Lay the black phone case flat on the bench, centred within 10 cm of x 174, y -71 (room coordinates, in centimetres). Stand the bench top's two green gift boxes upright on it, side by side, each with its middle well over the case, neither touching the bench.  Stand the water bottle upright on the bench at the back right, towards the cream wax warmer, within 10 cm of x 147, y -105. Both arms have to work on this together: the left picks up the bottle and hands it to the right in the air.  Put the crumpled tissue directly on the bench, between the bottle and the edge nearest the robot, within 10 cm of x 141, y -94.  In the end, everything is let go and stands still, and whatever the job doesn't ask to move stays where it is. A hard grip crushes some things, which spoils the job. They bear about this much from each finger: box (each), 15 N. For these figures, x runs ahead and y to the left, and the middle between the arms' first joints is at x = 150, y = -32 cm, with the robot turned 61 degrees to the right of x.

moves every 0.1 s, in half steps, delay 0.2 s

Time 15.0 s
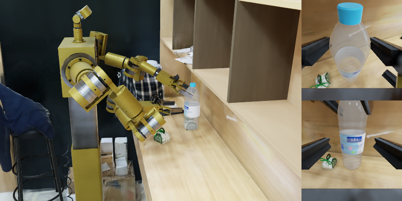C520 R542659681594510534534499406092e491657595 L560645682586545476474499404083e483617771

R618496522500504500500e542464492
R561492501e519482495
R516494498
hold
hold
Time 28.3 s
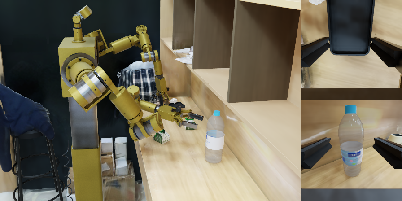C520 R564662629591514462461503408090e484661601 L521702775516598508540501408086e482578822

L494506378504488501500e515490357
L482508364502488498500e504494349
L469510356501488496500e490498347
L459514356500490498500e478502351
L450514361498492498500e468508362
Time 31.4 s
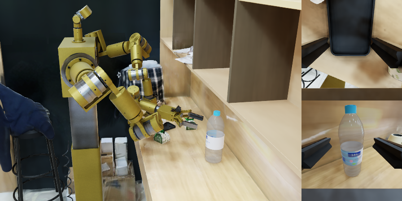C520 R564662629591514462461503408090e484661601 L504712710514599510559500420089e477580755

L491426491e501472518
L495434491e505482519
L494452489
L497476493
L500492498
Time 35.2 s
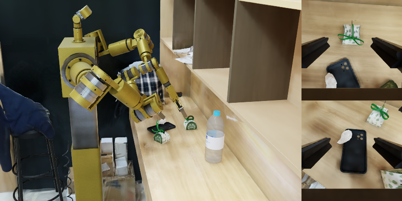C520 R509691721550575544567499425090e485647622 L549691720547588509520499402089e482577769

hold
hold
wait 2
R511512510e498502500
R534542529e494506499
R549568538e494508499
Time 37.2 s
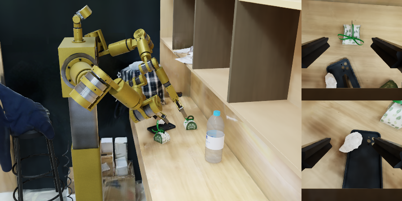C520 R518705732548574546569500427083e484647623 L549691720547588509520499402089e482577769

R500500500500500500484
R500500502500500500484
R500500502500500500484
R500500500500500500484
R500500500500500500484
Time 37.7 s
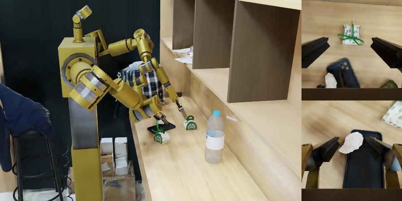C520 R518705732548575546569500427056e483647623 L549691720547588509520499402089e482577769

R500500500500500500484
R500500500500500500484
R500500500500500500484
R500500500500500500492
R500500500500500500492
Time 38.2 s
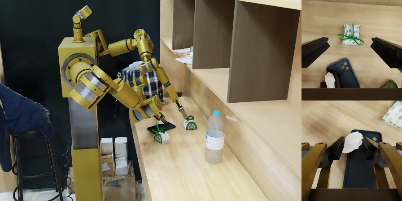C520 R518705732548575546569500427036e483647624 L549691720547588509520499402089e482577769

R500484500500500500492
R500470500
R502454502
R502442502
R502448502e521468511
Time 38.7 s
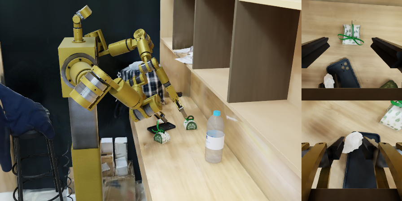C520 R518702731548575546569500427036e484646624 L549691720547588509520499402089e482577769

R502458502e519470509
R504476501
R502492502
hold
hold
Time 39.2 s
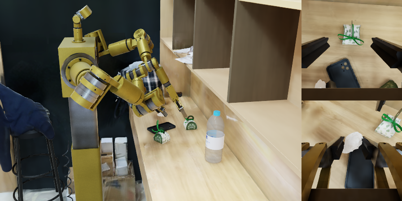C520 R518692732548574546569500428036e488641626 L549691720547588509520499402089e482577769

R505502493500504502490e503500496
R521508467499512504490e512500486
R538516433499520504490e527502470
R558522397497530506490e539502453
R570524367497538506490e547500442
R576522341497544506490e553496429
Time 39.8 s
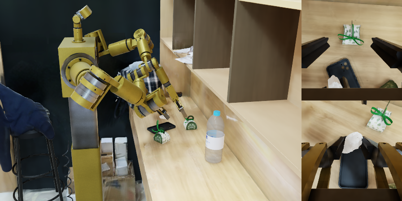C520 R524695719551577538557503418035e492640620 L549691720547588509520499402089e482577769

R577520319495548503490e556492419
R576514303496552501490e555488413
R569506296496554499490e550484408
R561498295497554495490e544480407
R549490295497552493490e538478409
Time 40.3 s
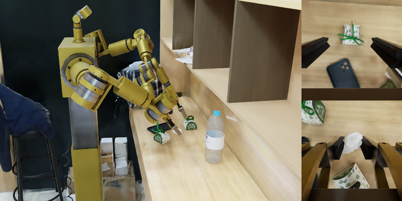C520 R542700672559580510514503401035e505638601 L549691720547588509520499402089e482577769

R537484305495546493490e531476412
R527480330495540491490e523476425
R517478355497534492490e518480436
R510482392497526493490e511484453
R505488438499516496490e506490475
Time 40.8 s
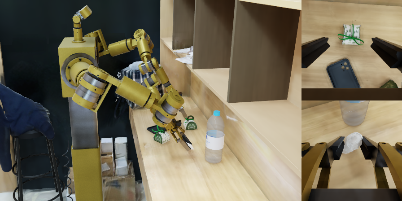C520 R549696629563576485476501403035e512634583 L549691720547588509520499402089e482577769

R502494476e501496490
R501498494
hold
hold
hold
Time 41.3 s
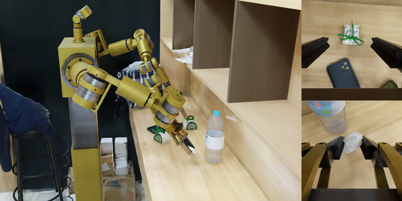C520 R550694617563575478466501406035e513633576 L549691720547588509520499402089e482577769

R502526500e494512497
R502572500e481536491
R497584495e477542489
R491548493e487522494
R494512497
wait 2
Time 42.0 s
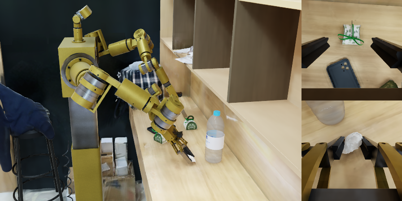C520 R550706617563575478466500406035e510638575 L549691720547588509520499402089e482577769

hold
R500500498500500500522
R500500500500500500522
R500500500500500500517
hold
hold
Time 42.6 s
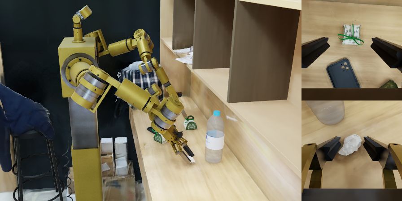C520 R550706617563575478466500406055e511638575 L549691720547588509520499402089e482577769

hold
hold
R489488504500500500536
R479476507500500500536
R469462516500498500525
R463452519500498500507
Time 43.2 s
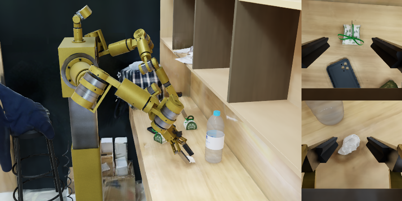C520 R549705617563575477466500406075e511637576 L549691720547588509520499402089e482577769

R468458522e513470538
R477468519e513466532
R493478509
R499492506
hold
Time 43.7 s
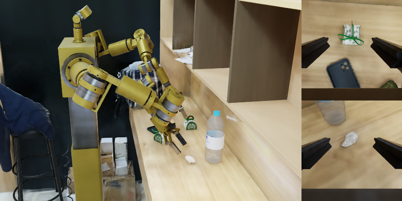C520 R541695620563575478466500406090e513633583 L549691720547588509520499402089e482578768

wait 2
L518524501e503524492
L548572503e507568481
L547586507e505580477
L515548506e502544488
L500516502
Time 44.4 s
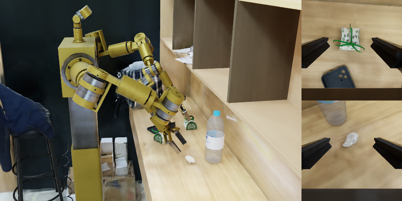C520 R541695620563575478467500406090e513632584 L557701721547588509520499402089e483584767

hold
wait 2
L506510501
L512520502
L510522501
L510522503500500500495
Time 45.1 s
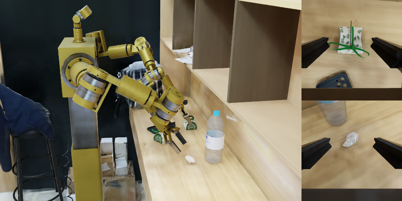C520 R541695620563575478467500406090e513632584 L558704722547588509520499402089e483589766

L510526503500500500495
L508522503502500500494
L502512500502500500494e500522500
L500504498500500500494e501514504
L498504498498500502494
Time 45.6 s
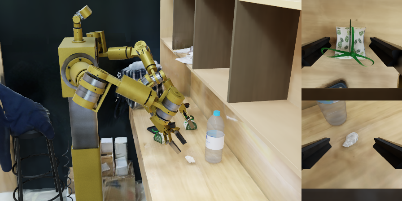C520 R541695620563575478467500406090e513632584 L561709722547588509520500402084e483594764

L500500502500500502494
L500500502500498500494
L500500500500498500494
L500500500500500500494
L500500500500500500494
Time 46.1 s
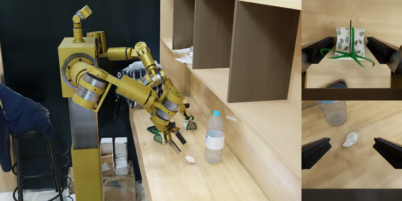C520 R541695620563575478467500406090e513632584 L561709722547588509521499402073e483596765

L500500500500500500494
L500500500500500500494
L500500500500500500494
L500500500500500500494
L500500500500500500494
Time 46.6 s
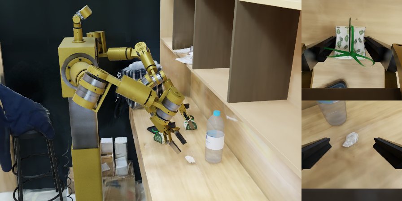C520 R541695620563575478467500406090e513632584 L561709722547588509520500402062e483596765

L500500500500500500494
L500500500500500500494
L500500500500500500494
L500500500500500500495
L500500500500500500495
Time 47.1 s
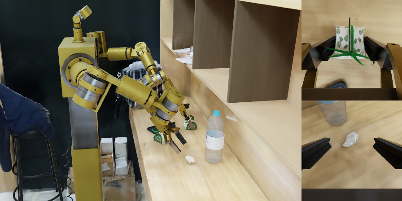C520 R541695620563575478467500406090e513632584 L561709722547588509520500402056e483596765

L500500500500500500507
hold
L490488499
L482476497
L475460494
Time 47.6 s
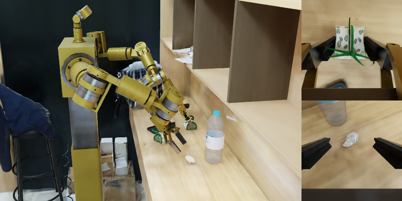C520 R541695620563575478467500406090e513632584 L560709722546588509520500402056e483595765

L469452491
L475458492
L481466495
L490482499
L500494500e503504507
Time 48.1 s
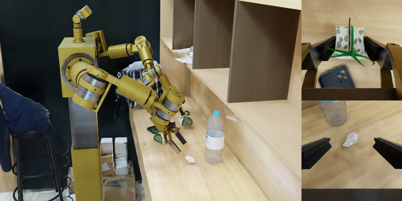C520 R541695620563575478467500406090e513632584 L553701721546588509520500402056e484587767

Le503510507
L496502497
L500500500
hold
L492502501500496500500e500504500
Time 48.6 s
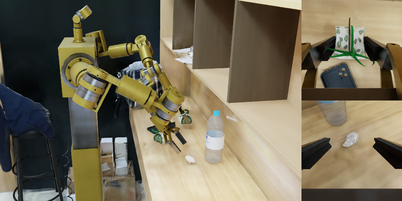C520 R541695620563575478467500406090e513632584 L553699720547588509520500402056e484587768

L467508503500488502500e499510494
L441514505499478504500e498518490
L420514506501470504500e496524485
L410510507501468504500e494530483
L412504505500468500500e496530485
L422498507500470498500e496526487
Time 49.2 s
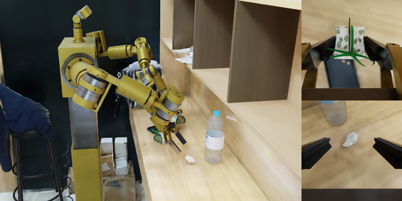C520 R541695620563575478467500406090e513632584 L540700724542589519540501408056e483590766

L439496505500478498500e496522489
L462498500500488500500e497514493
L484500498e500506498
hold
hold
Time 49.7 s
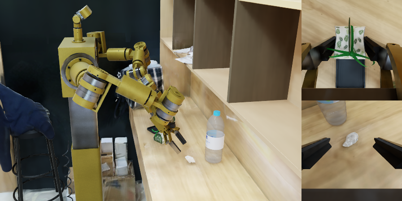C520 R541695620563575478467500406090e513632584 L526700725539588528558501418056e482595763

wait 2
L500514500e500508500
L500540500e498526498
L498546502e499530496
L495528503e500516498
L498508502
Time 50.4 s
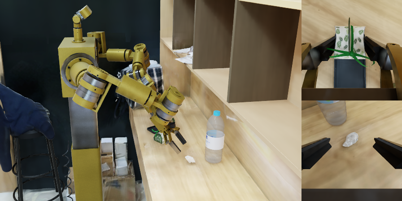C520 R541695620563575478467500406090e513632584 L525705725538588528558501418056e482598762

hold
hold
hold
L500500500500500500522
L500500500500500500522
L500500500500500500516
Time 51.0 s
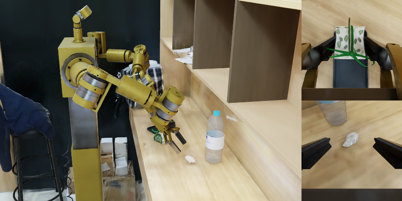C520 R541695620563575478467500406090e513632584 L525706725538588528558501418061e482600762

hold
hold
hold
hold
L493482495500500500515
L486464488500500500515
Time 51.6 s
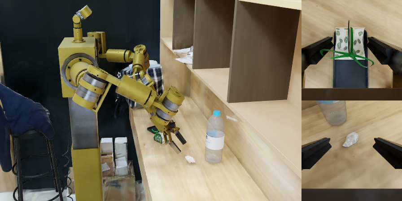C520 R541695620563575478467500406090e513632584 L525706725538588528558501418076e482598762

L476438482498500498510
L470422483
L480418513
L490420541
L501428565
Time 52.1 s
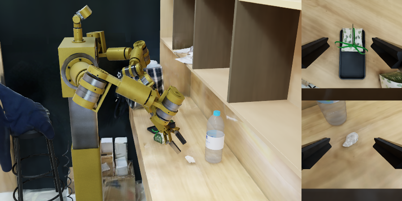C520 R541695620563575478467500406090e513632584 L519694724538588528558500419090e482592763

L505436574e521468580
L507442578e518474584
L505448574
L505458559
L506466543
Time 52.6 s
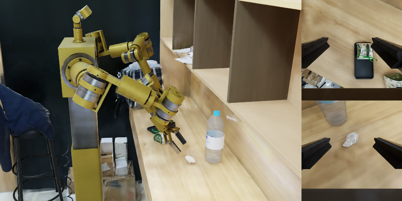C520 R541695620563575478467500406090e513632584 L518676742539588528558500418090e486581780

L503482523
L501494506
hold
hold
hold
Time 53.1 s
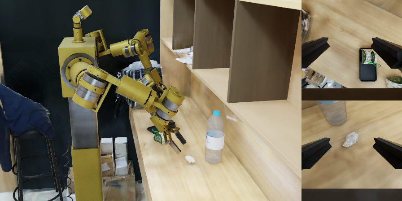C520 R541695620563575478467500406090e513631584 L519672748539588528558500419090e486578788

R496500514500496502500e501498504
R484494550499478510500e506486517
R466484596499458520500e510468528
R446470632500442524500e514452541
R428456647498430524500e513444546
R407444650500424524500e511436550
R395436638503424521500e507436548
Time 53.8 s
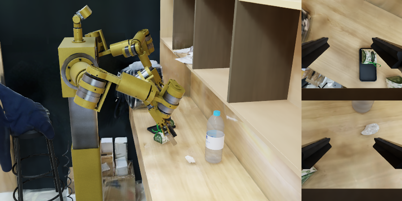C520 R531692642554584497502495400090e515625590 L519671748539588527558500419090e486578788

R398436614502430514500e504442541
R413446582502446510500e501452535
R444464548503468505500e499468520
R481484519502488500500e499486510
R499496506
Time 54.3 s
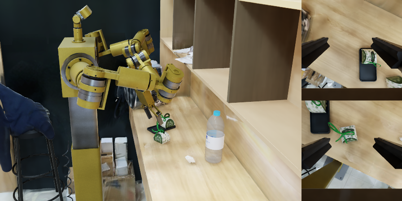C520 R506679670533591524559500419090e516612600 L519671748539588527558500419090e486578788

hold
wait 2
R508528513500500502500e499518496
R531594537501502504500e492558483
R551652538500502502500e484588471
R543640510496500499500e483576475
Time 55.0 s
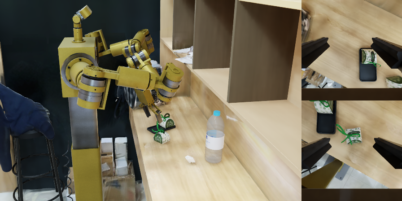C520 R508685677532591528562502422090e516614600 L519671748539588527558500419090e486578788

R515570494e490538488
R501518494
hold
hold
hold
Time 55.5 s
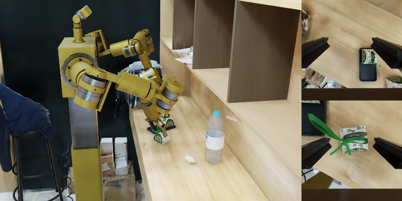C520 R513702679532591526562501422090e514625596 L519671748539588527558500419090e486578788

R506510501
R510522501
R508522497
R506522499498502500495
R508522503498502500495
R505522507500500502494
R504514503500500500494
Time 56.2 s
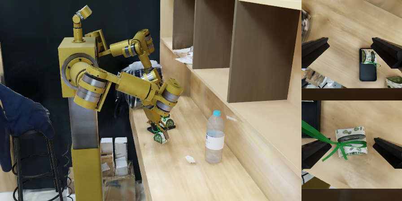C520 R516707679532591525561500421087e513627595 L519671748539588527558500419090e486578788

R500506498500500500494
R498502500500498500494
R500502500500500500494
R500500500500500500494
R498500500500500500494
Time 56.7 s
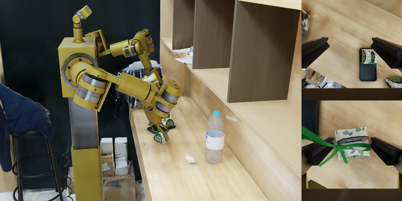C520 R516709680532591526562501421078e513628595 L519671748539588527558500419090e486578788

R500500500500500500494
R500500500500500500494
R500500498500500500494
R500500500500500500494
R500500500500500500494
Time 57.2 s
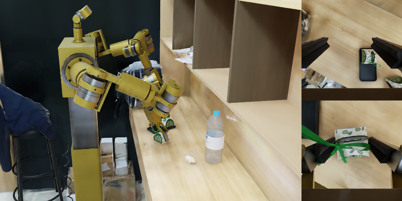C520 R516709680532591526562501421067e513628595 L519671748539588527558500419090e486578788

R500500500500500500494
R500500500500500500495
R500500500500500500507
hold
hold
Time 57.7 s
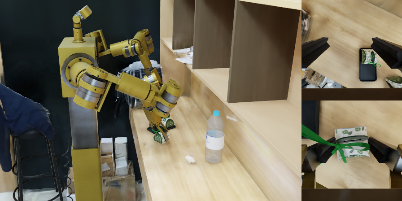C520 R516709680532591526562501421066e513628595 L519671748539588527558500419090e486578788

R500480500
R500460500
R502452502
R502452502500500500507
R504472503
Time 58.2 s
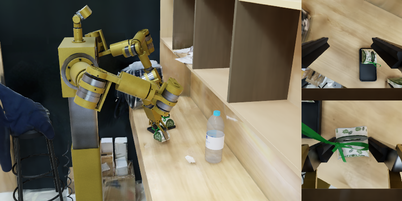C520 R516704679532591525562500421064e513626596 L519671748539588527558500419090e486578788

R503490505
hold
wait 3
R494498515e498496514
R480498554500500502500e488482551
R462494595502502502500e476466594
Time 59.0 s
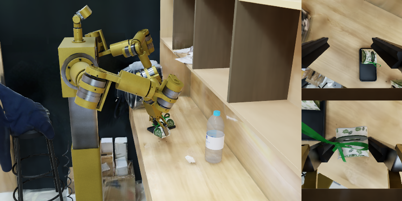C520 R516700680532591525562500421063e514622599 L519671748539588527558500419090e486578788

R448486620e460452619
R446480621500500498500e447446624
R453478602499502496500e444450605
R466482566e458466569
R482490528e482486526
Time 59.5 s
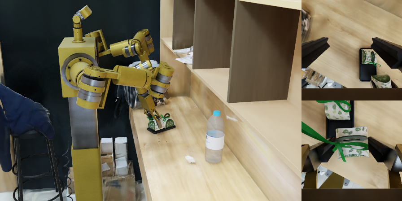C520 R507698704532592524559501419063e506614620 L519671748539588527558500419090e486578788

R497498506
hold
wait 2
R507520507e498512500
R523560520e492532501
R524570516e490538501
